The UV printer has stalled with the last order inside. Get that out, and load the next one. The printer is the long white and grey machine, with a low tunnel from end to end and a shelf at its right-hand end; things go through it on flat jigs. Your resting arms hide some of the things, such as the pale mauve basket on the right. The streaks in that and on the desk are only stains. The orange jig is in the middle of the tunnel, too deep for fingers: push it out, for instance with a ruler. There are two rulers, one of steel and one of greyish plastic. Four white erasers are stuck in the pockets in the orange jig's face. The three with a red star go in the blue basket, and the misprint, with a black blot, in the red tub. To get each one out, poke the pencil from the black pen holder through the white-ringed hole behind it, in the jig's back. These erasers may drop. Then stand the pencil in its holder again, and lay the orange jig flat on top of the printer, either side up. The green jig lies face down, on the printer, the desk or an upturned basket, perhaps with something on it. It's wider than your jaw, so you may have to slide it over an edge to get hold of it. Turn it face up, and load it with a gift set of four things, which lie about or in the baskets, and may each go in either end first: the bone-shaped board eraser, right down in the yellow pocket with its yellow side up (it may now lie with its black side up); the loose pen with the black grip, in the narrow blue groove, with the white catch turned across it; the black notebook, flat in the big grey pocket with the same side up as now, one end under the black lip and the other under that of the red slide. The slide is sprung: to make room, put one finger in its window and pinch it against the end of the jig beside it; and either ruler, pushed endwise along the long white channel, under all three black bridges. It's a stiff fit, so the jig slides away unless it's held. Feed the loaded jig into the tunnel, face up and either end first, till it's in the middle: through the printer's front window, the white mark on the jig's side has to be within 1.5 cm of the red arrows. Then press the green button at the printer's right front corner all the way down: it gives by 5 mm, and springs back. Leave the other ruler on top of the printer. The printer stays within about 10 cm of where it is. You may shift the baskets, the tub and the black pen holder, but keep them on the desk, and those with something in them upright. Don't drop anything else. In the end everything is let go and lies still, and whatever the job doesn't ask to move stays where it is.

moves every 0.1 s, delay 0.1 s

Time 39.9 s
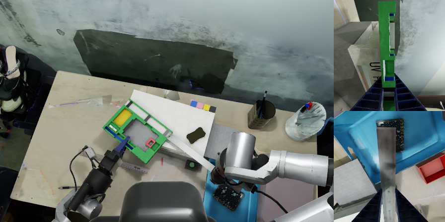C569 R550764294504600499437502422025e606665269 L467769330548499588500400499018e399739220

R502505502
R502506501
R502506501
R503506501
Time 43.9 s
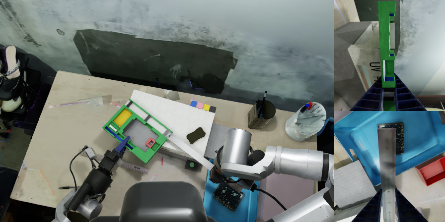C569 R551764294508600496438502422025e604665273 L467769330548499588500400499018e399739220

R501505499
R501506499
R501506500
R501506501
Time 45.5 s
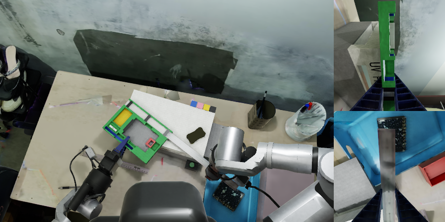C569 R548769297509600495437502422025e601668278 L467769330548499588500400499018e399739220

R493499505
R493499505
R494499504
R497499503
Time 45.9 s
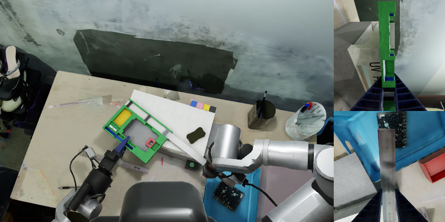C569 R546769299509600496437502422025e599668280 L467769330548499588500400499018e399739220

R498499501
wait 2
R488499509
R478499517
R473499521
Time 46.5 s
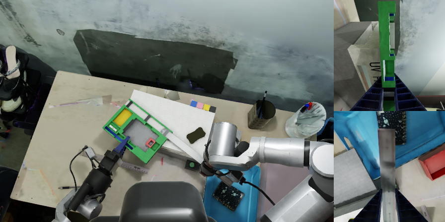C569 R541769302509600495437502422025e595669284 L467769330548499588500400499018e399739220

R474499521
R473498521
R473498521
R473499521
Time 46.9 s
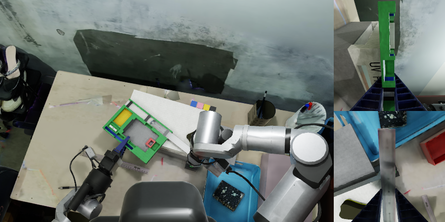C569 R532769309509600495437502422026e587671291 L467769330548499588500400499018e399739220

R474499521
R474499521
R473500521
R473500521
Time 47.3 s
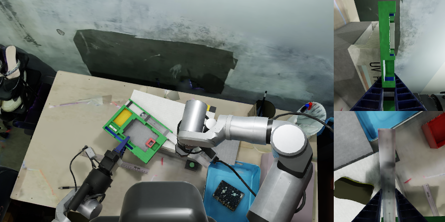C569 R522769318509600495437502422026e576673297 L467769330548499588500400499018e399739220

R473499521
R474499520e471499507
R477499518e473497505
R484500514
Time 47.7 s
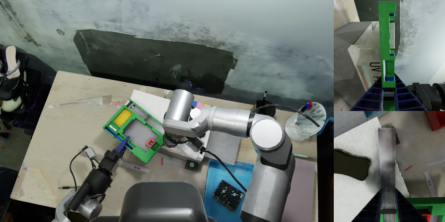C569 R512769326508600495437502422026e566674300 L467769330548499588500400499018e399739220

R492500507501500500520
R498500502500500500520
R500500500500500500513
hold
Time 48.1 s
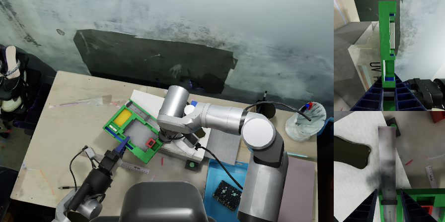C569 R509769329508600496437502422044e561674301 L467769330548499588500400499018e399739220

hold
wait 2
R504485497
R508470494
R505477497
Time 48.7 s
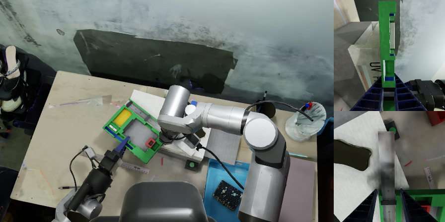C569 R510765327509600496437502422044e562672301 L467769330548499588500400499018e399739220

R500492499
Re498496499
hold
hold
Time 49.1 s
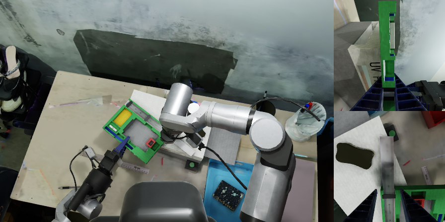C569 R511761327508600496437502422044e564669300 L467769330548499588500400499018e399739220

hold
hold
R503499501501508500500 L500500500500500500524
R506498501502516500500 L500500500500500500524
R509498502502518500508 L500500500500500500519
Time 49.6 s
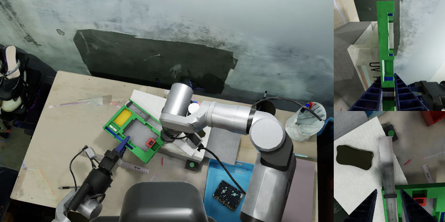C569 R512761327508600496428503431044e565668300 L467769330548499588500400499037e399738220

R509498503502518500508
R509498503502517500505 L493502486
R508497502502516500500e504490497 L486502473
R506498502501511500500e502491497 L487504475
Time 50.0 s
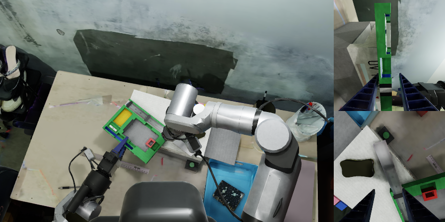C569 R514760328507600497414504448052e567666299 L465768327548498588499400498040e398737218

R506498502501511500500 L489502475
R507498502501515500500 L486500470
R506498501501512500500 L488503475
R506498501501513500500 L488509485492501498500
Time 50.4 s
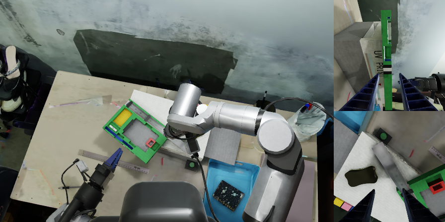C569 R517759328506600497406505465052e568664298 L460769317548498588500400498040e393731212

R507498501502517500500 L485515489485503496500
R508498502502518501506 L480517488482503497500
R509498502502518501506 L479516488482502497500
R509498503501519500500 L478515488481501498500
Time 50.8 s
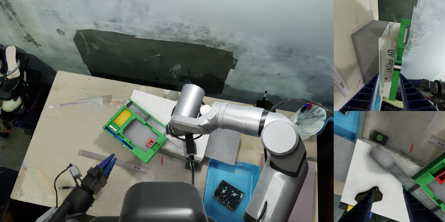C569 R519759329505600498401504489056e570662297 L453774312551514585495402520040e385721212

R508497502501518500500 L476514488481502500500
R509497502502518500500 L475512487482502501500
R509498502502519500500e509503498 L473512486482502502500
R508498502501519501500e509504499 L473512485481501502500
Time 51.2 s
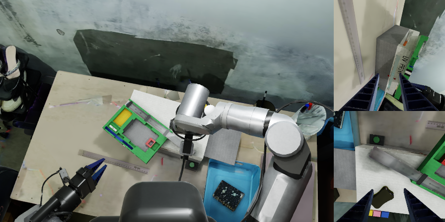C569 R523758329504600499402504517058e572661296 L443780307552537577495411546040e377707217

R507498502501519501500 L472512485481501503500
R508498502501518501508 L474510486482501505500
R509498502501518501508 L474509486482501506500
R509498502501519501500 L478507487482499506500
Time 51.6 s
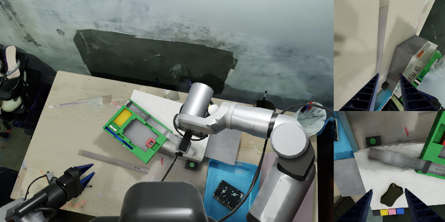C569 R526757330503600499410503543063e574661295 L431785302550559563500427568040e371690225

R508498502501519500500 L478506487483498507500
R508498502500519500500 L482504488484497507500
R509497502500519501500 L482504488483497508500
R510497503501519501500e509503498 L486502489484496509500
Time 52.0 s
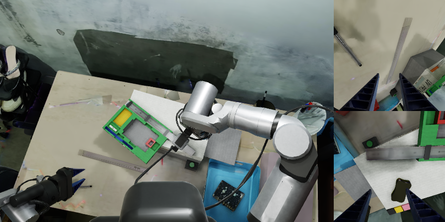C569 R529756331502600499425502567065e576661294 L422787296540578548503447585040e371678233

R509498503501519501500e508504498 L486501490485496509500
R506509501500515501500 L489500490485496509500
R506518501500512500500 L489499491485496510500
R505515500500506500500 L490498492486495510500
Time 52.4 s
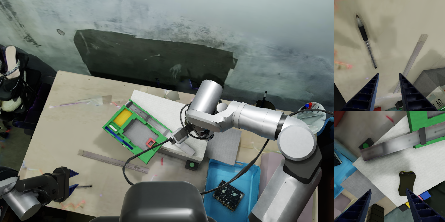C569 R532758332500600500444500583065e578662293 L416789291525592530503469595040e372672237

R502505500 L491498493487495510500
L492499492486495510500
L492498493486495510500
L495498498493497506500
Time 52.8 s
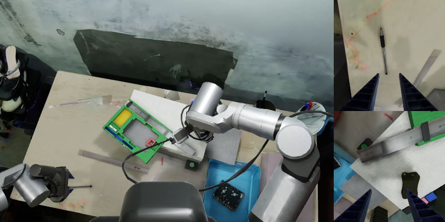C569 R533760331500600500447500585065e578663294 L412789287508599510498490599040e371677239

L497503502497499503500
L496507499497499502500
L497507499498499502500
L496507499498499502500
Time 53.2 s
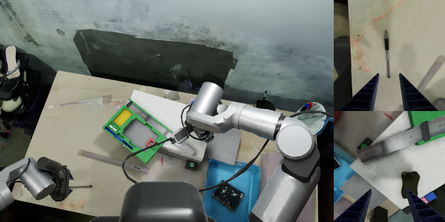C569 R533760332500600500447500585065e578663294 L411790286503600504496496600040e371684240

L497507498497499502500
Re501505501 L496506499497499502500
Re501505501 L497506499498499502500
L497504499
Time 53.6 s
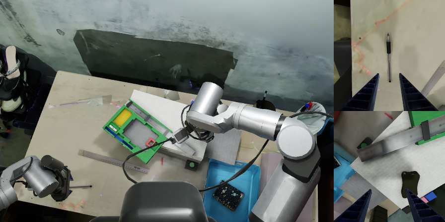C569 R533760332500600500446500584065e579664294 L410793286501600501495499600040e371688241

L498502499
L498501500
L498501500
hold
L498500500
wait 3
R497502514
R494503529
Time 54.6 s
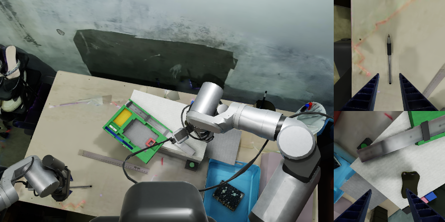C569 R533760333500600500446500584065e578665294 L410793285500600501495499600040e371689241

R494503526500499500500
R495511523
R495520523
R497515514
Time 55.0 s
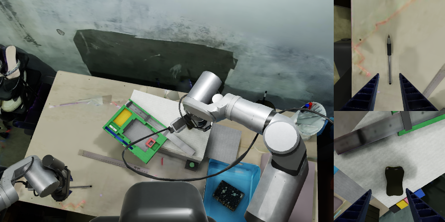C569 R531764343500600501445500584065e573669298 L410793285500600501495499600040e371689241

R500515504
R499520500
R500517498
R501508499
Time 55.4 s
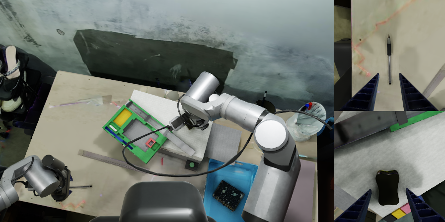C569 R531770346500600500446500584065e570673299 L410793285500600501495499600040e371689241

R500502501500499500460
R500502500500499499460
R500501500500500499460
R500501499500500500468
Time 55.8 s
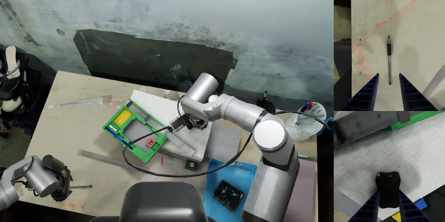C569 R531772346501600500445500584033e569674300 L410793285500600501495499600040e371689241

R500500500500500500468
R500500500500500500468
R500483500
R500465500
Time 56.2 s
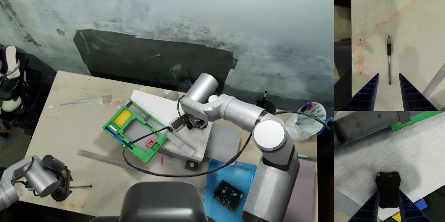C569 R531770345501600499446501584033e570673299 L410793285500600501495499600040e371689241

R497473502
R497491501
hold
hold
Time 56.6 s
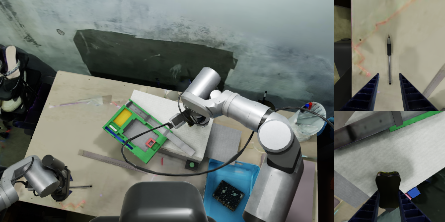C569 R531763346500600500446500584033e570670299 L410793285500600501495499600040e371690241

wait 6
L500512500
L500523500499499500500
L502527498
L501524500
L501514500
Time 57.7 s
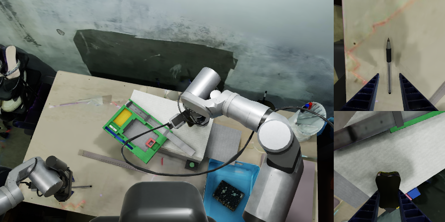C569 R531763346500600500446500584033e570670299 L409801286500600500494500600040e372696241

L501506499
L501504500
L502503500500500500461
L501501499500500500461
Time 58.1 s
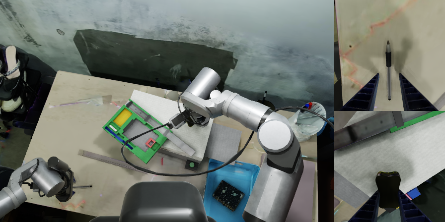C569 R531763346500600500445500584033e570670299 L409804286500600500494500600033e373699241

L501500500500500500474
L501500500500500500494
L502500500500500500495
L502501500500500499495
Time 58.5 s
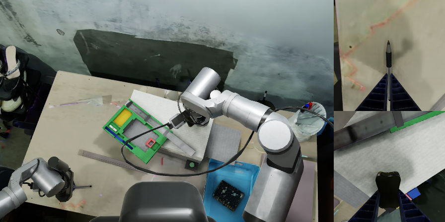C569 R531763346500600500445500584033e570670299 L409804286499600500494500600007e373699241

L502501500500500499495
L501483500
L501465499
L502474501
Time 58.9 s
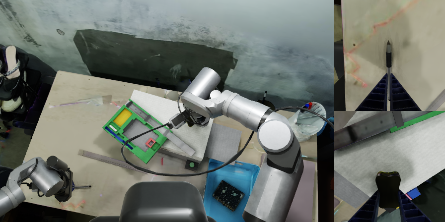C569 R531763346500600500445500584033e570670299 L409800285500600499493501600007e373697241

L503493500
L502501499
L502501499
hold
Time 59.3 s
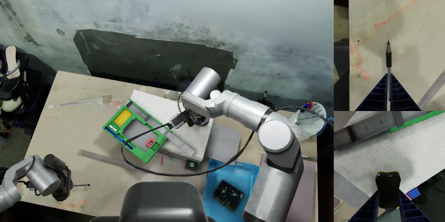C569 R531763346500600500445500584033e570670299 L409796286500600500494500600007e372693242

hold
L516487511500508497495
L530474523499515495495
L536466535501518494495
L534466535502518494495
L531465536503517494495
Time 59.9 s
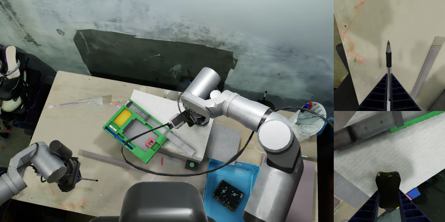C569 R531763346500600500445500584033e570670299 L421786294506600497515502599007e374696249

L530464536503517494495
L530465537504516497495
L531467538505515498495
L530475532503513500495
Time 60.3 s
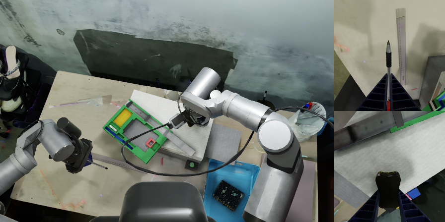C569 R531763346500600500445500584033e570670299 L433772307511599499539497592007e380700261

L526482527502510502495
L526486524501509503495
L516491515501505502495
L516493515501505502495e515488522
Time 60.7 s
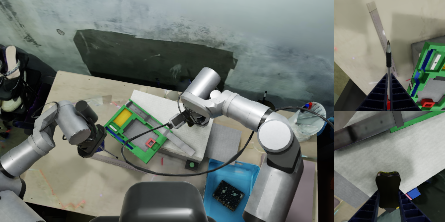C569 R531763346500600500445500584033e570670299 L444764317509600500552495586007e389701275

L518493517500506504495e519484526
L521492518501506504495
L516494513500505503495
L511496510500504502495
